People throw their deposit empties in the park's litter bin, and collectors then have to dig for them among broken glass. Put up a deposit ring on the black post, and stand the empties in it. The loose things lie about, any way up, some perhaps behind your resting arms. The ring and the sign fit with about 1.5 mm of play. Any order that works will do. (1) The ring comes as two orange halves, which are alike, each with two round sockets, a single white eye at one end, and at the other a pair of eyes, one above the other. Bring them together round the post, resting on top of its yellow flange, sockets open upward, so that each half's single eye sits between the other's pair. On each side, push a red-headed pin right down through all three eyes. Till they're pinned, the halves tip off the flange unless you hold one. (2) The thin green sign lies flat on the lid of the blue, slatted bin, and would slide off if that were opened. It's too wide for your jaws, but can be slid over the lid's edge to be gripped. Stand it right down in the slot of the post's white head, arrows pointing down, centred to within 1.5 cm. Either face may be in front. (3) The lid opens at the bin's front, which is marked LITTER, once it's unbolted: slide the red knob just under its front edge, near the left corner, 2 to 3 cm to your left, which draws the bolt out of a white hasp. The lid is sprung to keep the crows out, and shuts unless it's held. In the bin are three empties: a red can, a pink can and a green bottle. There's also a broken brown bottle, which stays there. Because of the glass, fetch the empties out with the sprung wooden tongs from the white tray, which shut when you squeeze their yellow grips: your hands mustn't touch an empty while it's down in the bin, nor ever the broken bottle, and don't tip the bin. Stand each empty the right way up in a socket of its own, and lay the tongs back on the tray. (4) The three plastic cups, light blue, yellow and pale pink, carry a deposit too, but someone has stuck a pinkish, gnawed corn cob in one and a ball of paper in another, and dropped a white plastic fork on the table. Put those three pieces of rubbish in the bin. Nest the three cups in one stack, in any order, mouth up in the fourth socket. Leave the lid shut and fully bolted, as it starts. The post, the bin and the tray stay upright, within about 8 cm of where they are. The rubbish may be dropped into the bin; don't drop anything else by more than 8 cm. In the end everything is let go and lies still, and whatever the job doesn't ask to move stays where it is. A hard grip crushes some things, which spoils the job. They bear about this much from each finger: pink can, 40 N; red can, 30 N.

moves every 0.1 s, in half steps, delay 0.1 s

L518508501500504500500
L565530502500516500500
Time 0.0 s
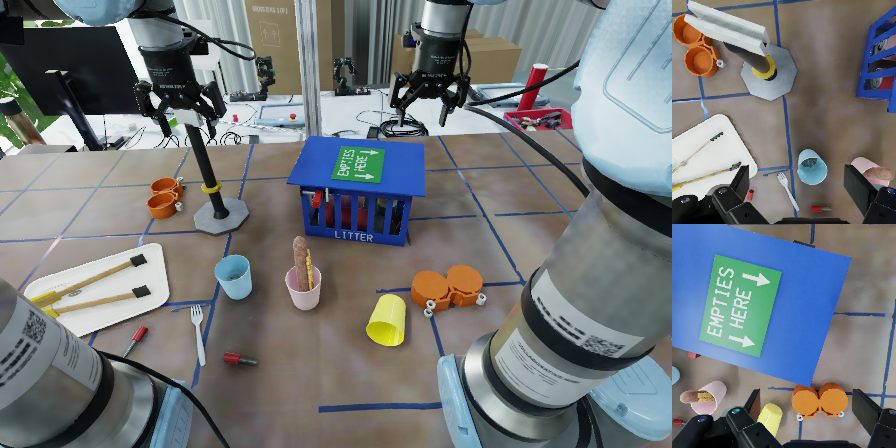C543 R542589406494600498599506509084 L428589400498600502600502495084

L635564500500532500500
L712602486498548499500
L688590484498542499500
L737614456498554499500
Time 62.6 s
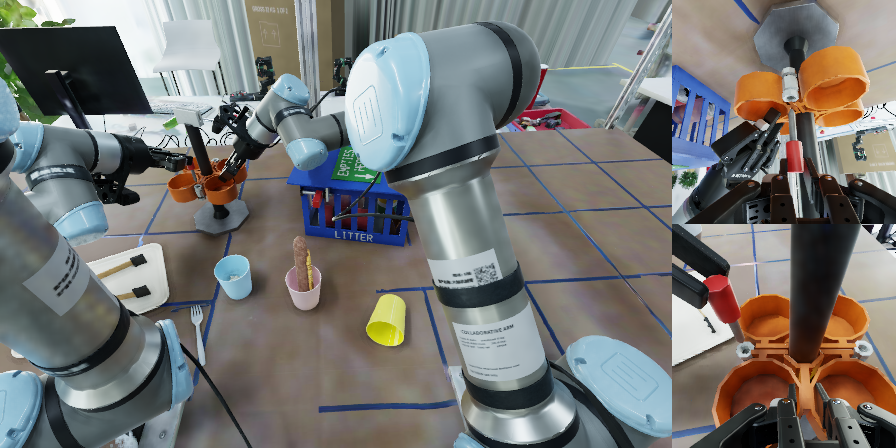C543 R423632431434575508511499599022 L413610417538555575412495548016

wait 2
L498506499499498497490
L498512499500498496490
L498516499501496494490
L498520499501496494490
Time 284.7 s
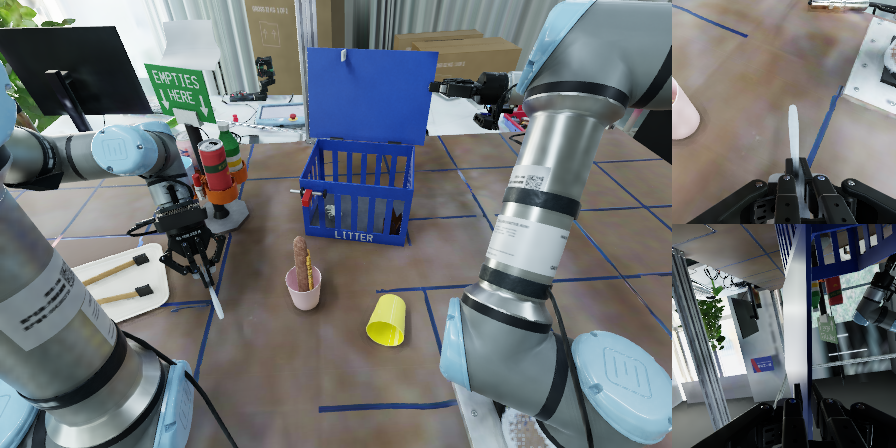C543 R556585457400498510491480402013 L433645355527583450414497449007

L570396608517468514494
L576388618519466515494
L561410591514472512494
L562408594514472512494
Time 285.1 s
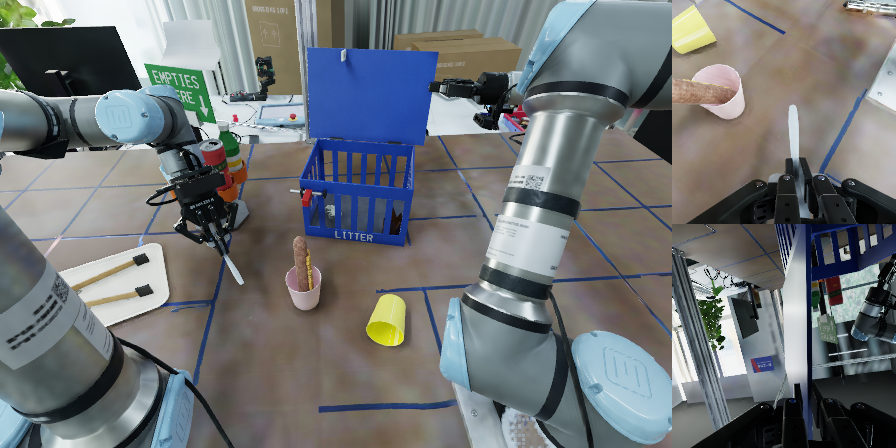C543 R556585457400498510491480402013 L441633367527587459421496439007

L564404598516472513494
L570396608517468514494
L577388616519466515494
L580384623519464515494
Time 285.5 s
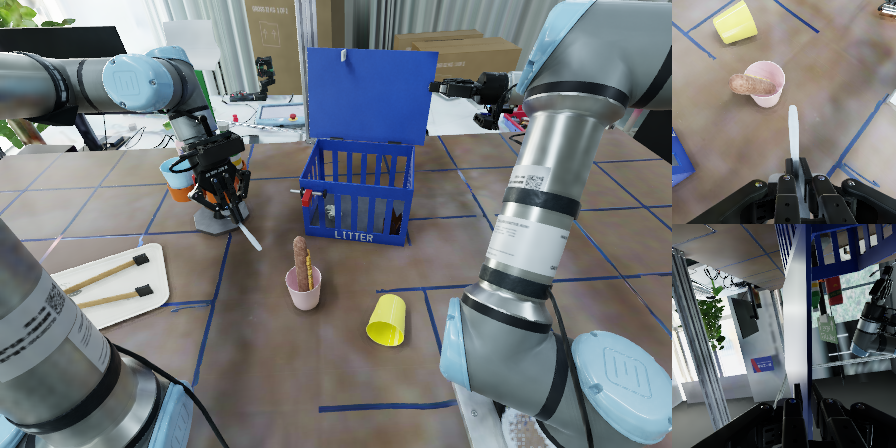C543 R556585457400498510491480402013 L449622379527591468429496429007

L562410594515472511494
L562410594515472511494
L562410594515472511494
L559416588515474511494
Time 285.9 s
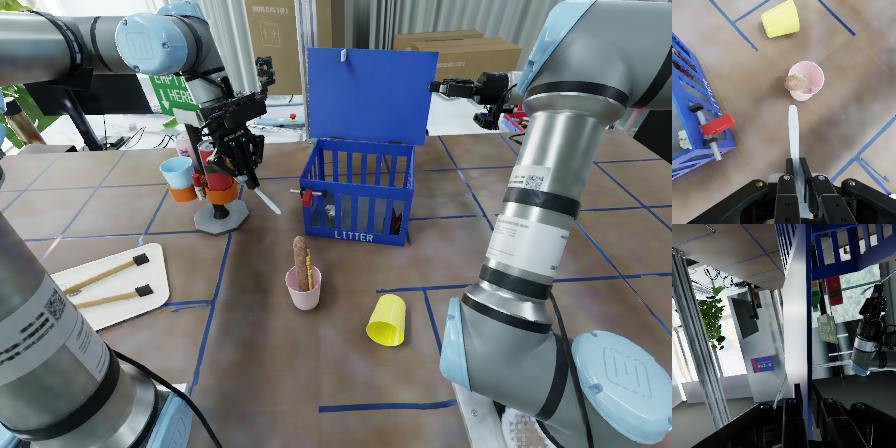C543 R556585457400498510491480402013 L457610392525594478439497421007

L554422583513476510494
L540444559509484508494
L527464538506490506494
L514480519503494504494
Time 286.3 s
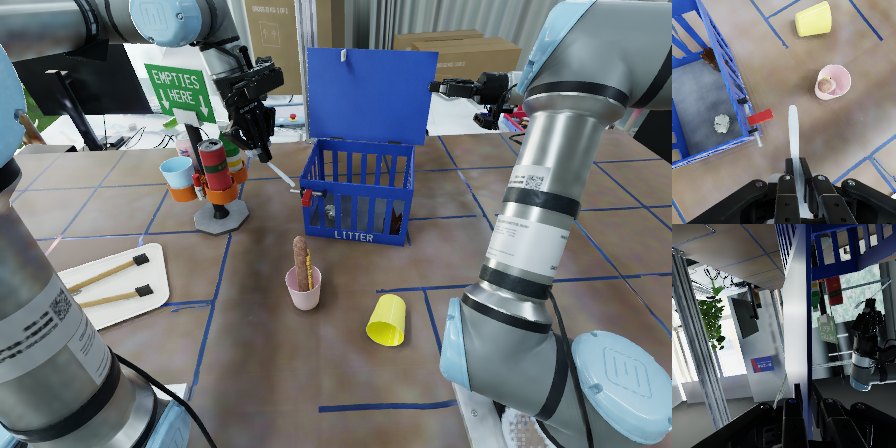C543 R556585457400498510491480402013 L463601402523596485447500415007

L507490508
L504494505
L502498501
hold
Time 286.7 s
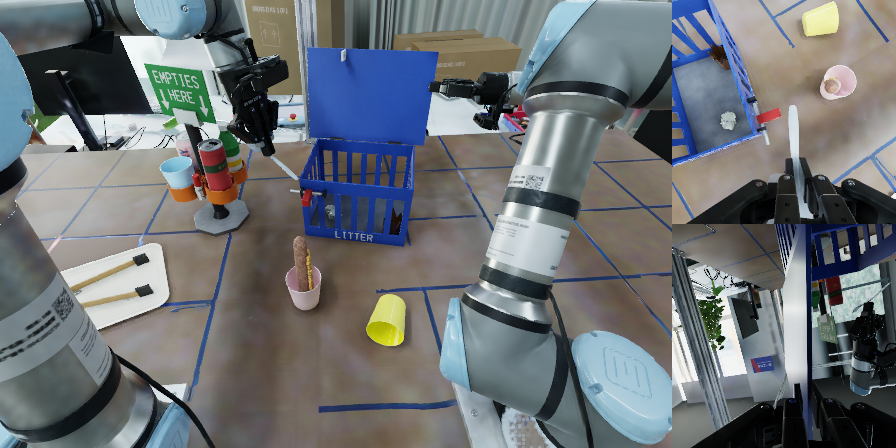C543 R556585457400498510491480402013 L464599404522597486449499414007

hold
L516504513
L553514548
L612534590
L672558626
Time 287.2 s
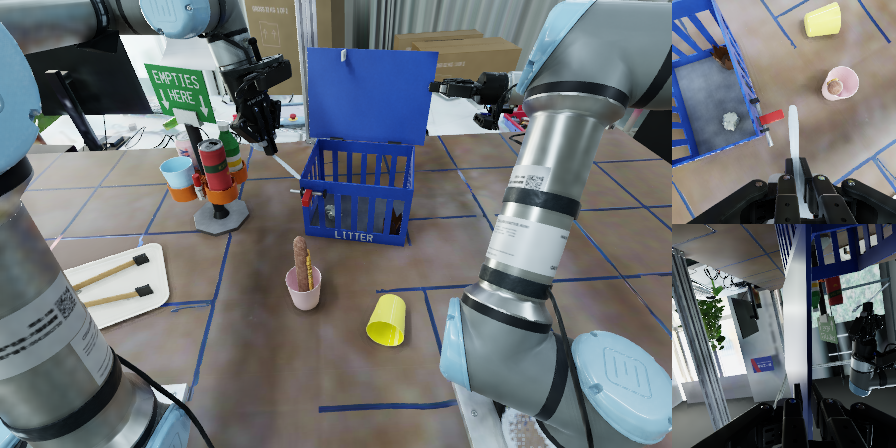C543 R556585457400498510491480402013 L467599406522597486449499414007

L719582641
L683572611
L684578594
L648568567
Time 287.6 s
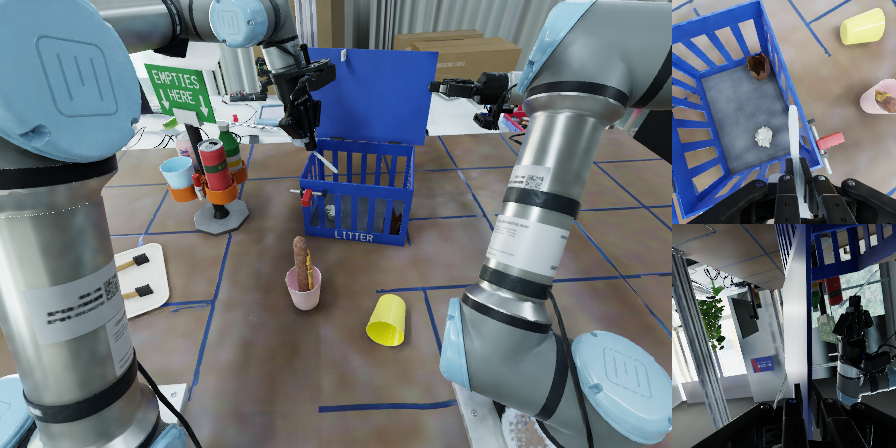C543 R556585457400498510491480402013 L488607421522597486449499414007

L606550543
L568534526
L536518513
L518510508
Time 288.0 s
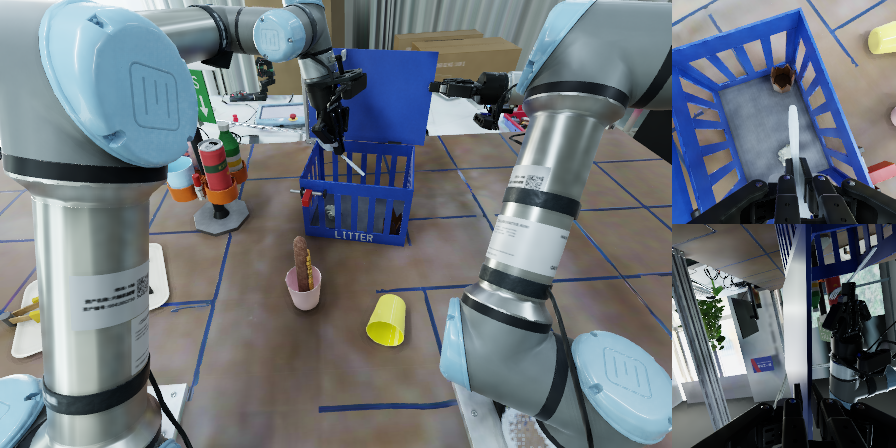C543 R556585457400498510491480402013 L502613427522597486449499414007

L509504505
L503502502
hold
hold
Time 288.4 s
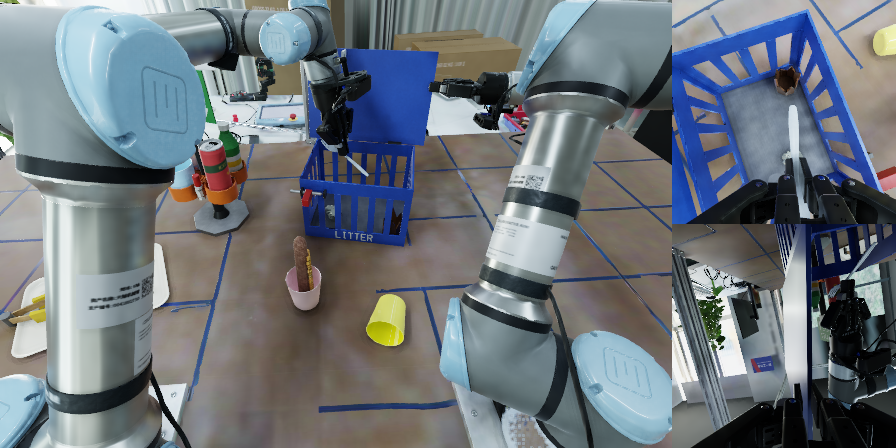C543 R556585457400498510491480402013 L504614428522597486449499414007

hold
L497498498
L497498498
L497498498
L497496501
hold
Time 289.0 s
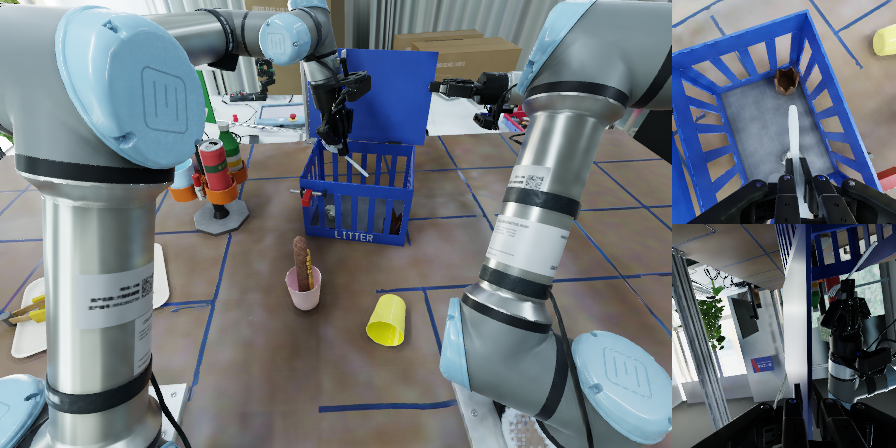C543 R556585457400498510491480402013 L504615428522597486449499414007

hold
hold
hold
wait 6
L501502498500500500534
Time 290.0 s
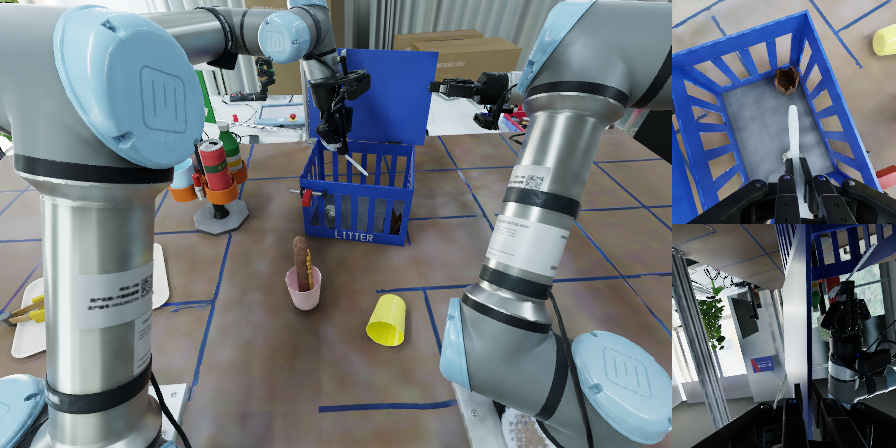C543 R556585457400498510491480402013 L504614428522597486449500414007

L501502498500500500534
L501502498500500500534
L501502498500500500534
L501502498500500500527
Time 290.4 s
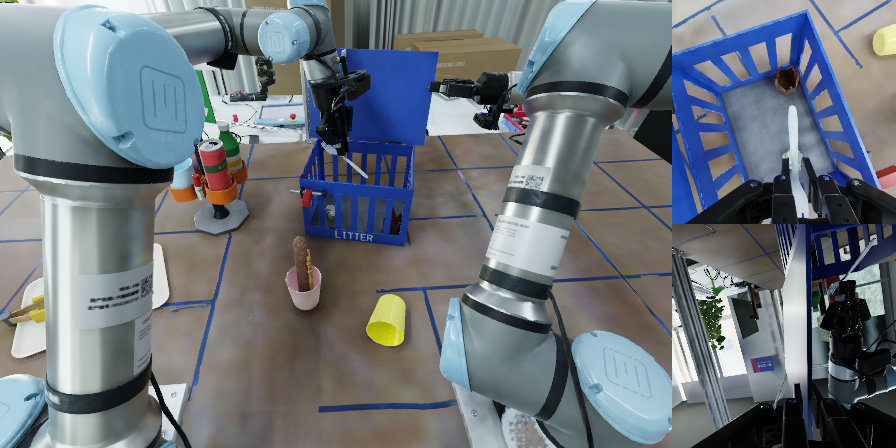C543 R556585457400498510491480402013 L504614428522597486449500414021

L500500500500500500512
hold
hold
hold
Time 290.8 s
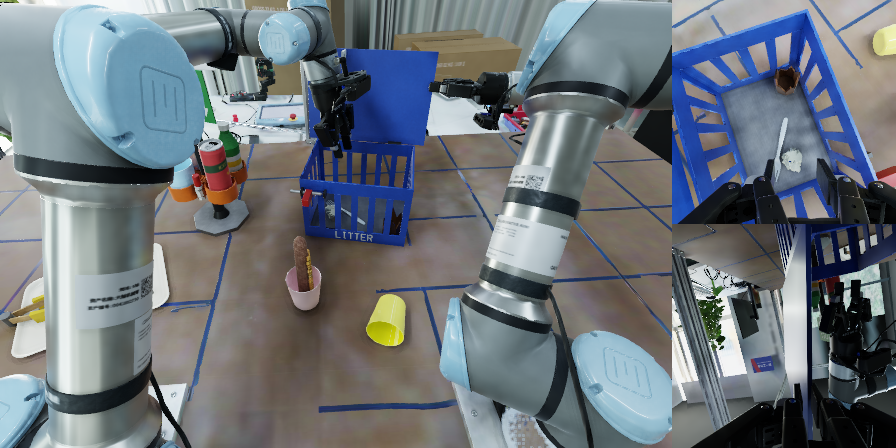C543 R556585457400498510491480402013 L504614428522597486449499414040

hold
hold
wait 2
L496478500501500498540
L492456498501500498540
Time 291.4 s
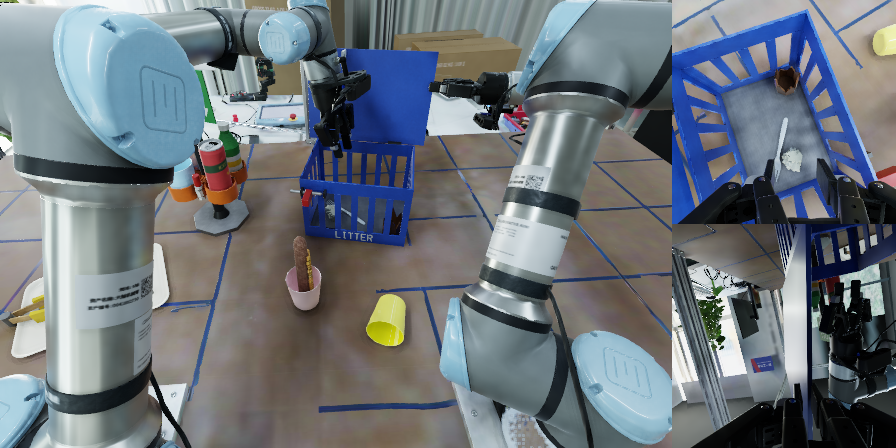C543 R556585457400498510491480402013 L504614428522597486449499414040

L484426475502496485540
L476402452504492472540
L471396424506488460535
L467398404508484449520
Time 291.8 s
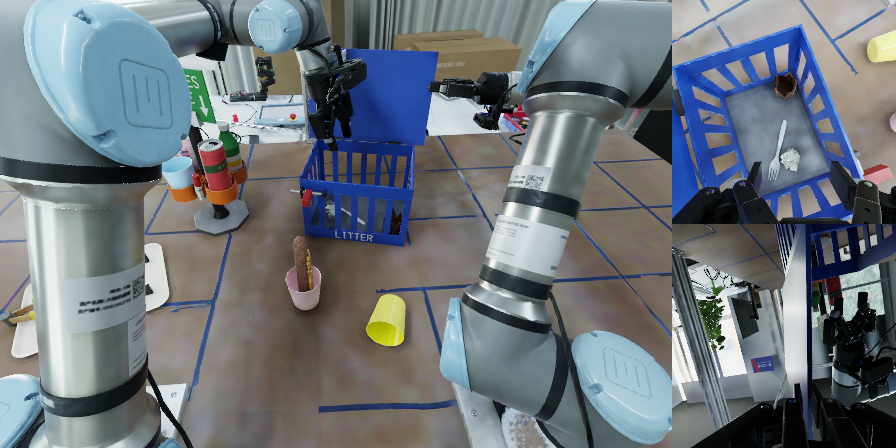C543 R556585457400498510491480402013 L503607426527595487450503413072

L466402389509482443505
L465406382509482439500
L464410379509482439500
L466412380509482439500
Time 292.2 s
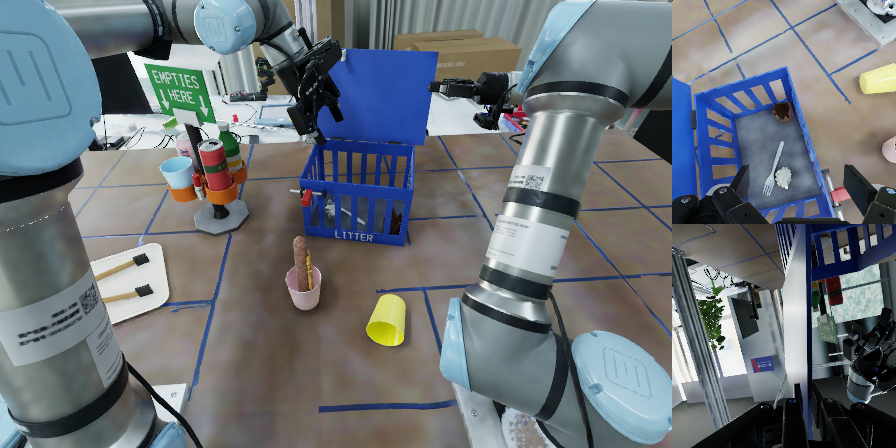C543 R556585457400498510491480402013 L498594413548587493459516410084

L470424394507484447500
L475434410508486454500
L482456437504490468500
L488472459505494480500
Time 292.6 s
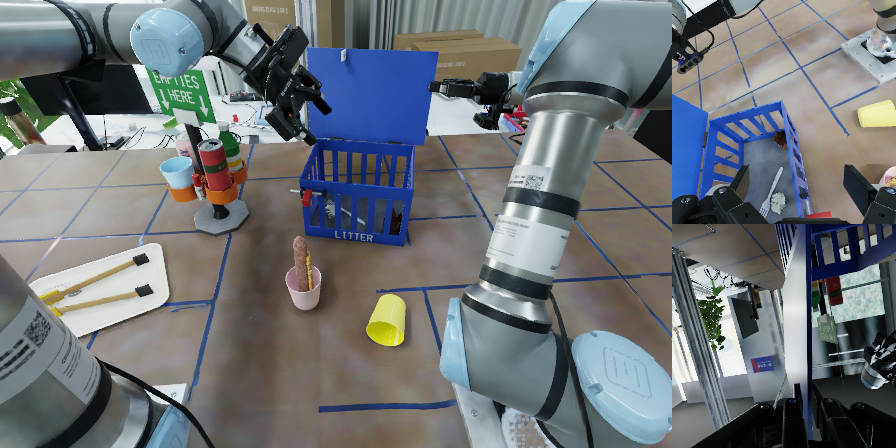C543 R556585457400498510491480402013 L495585400567574500470527408084

L494486478502498488500
L497494489501500494500
L498498495
hold
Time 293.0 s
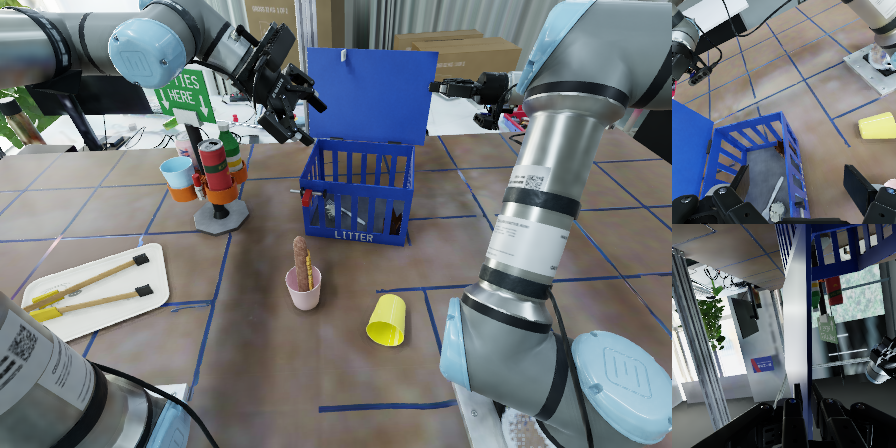C543 R556585457400498510491480402013 L494582397572569502473530408084

hold
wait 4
L496514500497500501500
L482554492492502498500
L464612478482506495500
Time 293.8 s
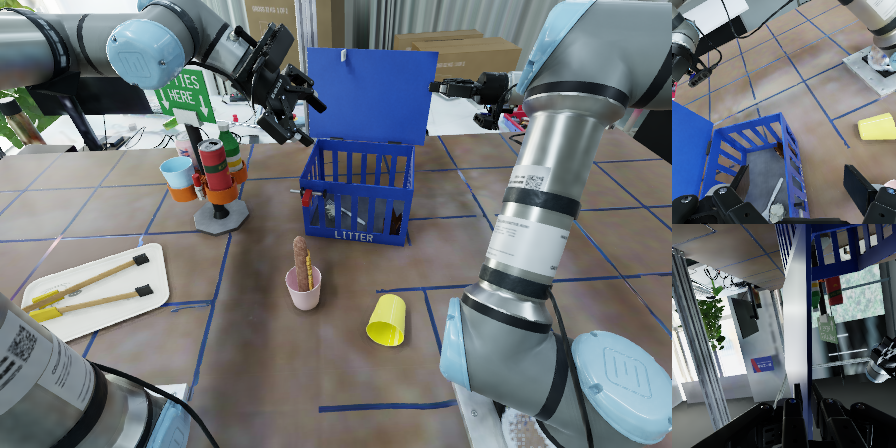C543 R556585457400498510491480402013 L493582396573569501473530408084

L444674457470508488500
L427722429462510479500
L439684436467508481500
L437696412465506473500
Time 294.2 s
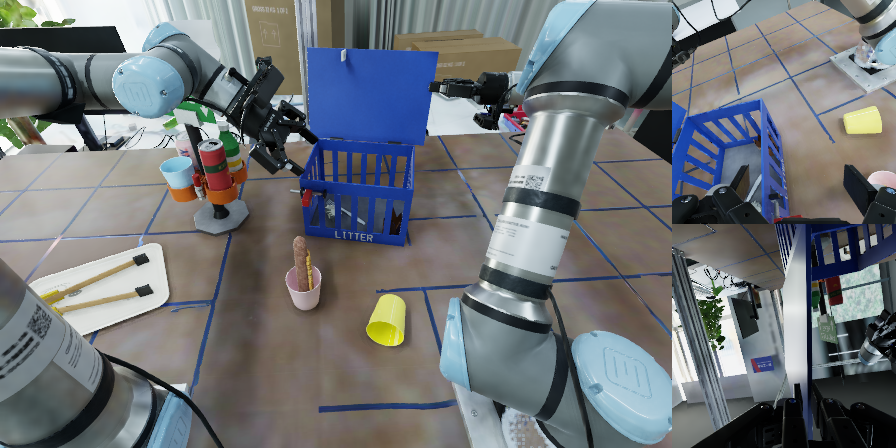C543 R556585457400498510491480402013 L487600392575566492471521407084

L439694388461502467500
L443696365459498459500
L450682348459492454500
L463652349465488453500
